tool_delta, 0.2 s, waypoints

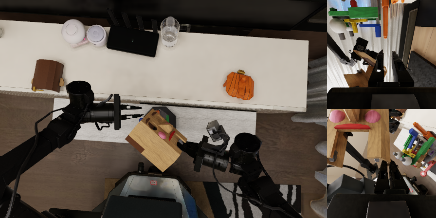R 48 585 -74, -93 24 27, 33 85 42, 4. L -74 628 23, 97 25 3, -3 -2 100, 17. Camera 870, -1 100 5, 100 1 0

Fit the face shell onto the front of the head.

R467496507508489514496 L500500500500500500499
